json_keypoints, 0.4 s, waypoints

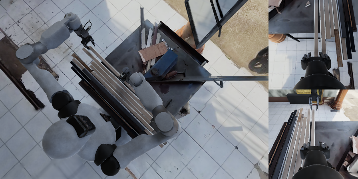R 384 205 42, -4 56 -83, 100 7 0, 45. L 364 551 19, 2 -24 -97, -100 -8 0, 47. Camera 222 -126 1219, 13 15 -98, 74 -67 0
{"right": {"points": [389.0, 138.1, 141.4, 351.8, 202.7, 41.9, 416.7, 207.0, 41.7]}, "left": {"points": [361.4, 579.3, 135.1, 330.4, 547.8, 18.7, 396.8, 553.4, 18.5]}}

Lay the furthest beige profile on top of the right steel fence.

{"right": {"points": [382.9, 153.8, 123.7, 345.9, 218.3, 24.1, 410.3, 222.7, 24.0]}, "left": {"points": [357.2, 577.6, 135.8, 326.6, 546.3, 19.4, 391.8, 550.8, 19.4]}}
